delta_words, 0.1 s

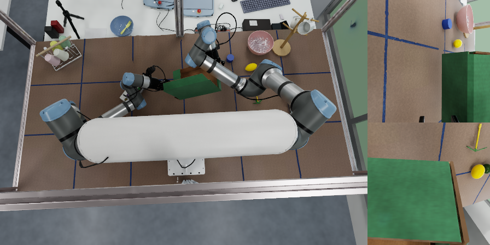R 202 1273 605, 33 66 -68, 93 -37 9, 10. L -92 1402 588, 83 55 7, 55 -83 5, 38. Camera 1628, -1 97 23, 100 1 0

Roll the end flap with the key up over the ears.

R right 0 close 10 L right 2 up 2 tipaway 0 close 1
